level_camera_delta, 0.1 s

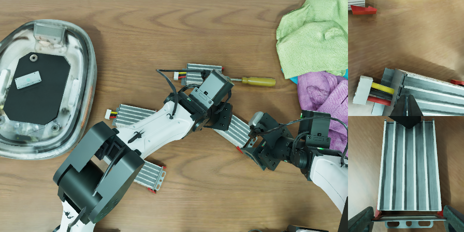R 210 873 240, -54 74 41, 61 1 79, 64. L 130 861 303, 46 85 25, 87 -38 -31, 2. Camera 906, 1 94 33, 100 -1 0

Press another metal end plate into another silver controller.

R497500502501500501486 L498507492497502502501
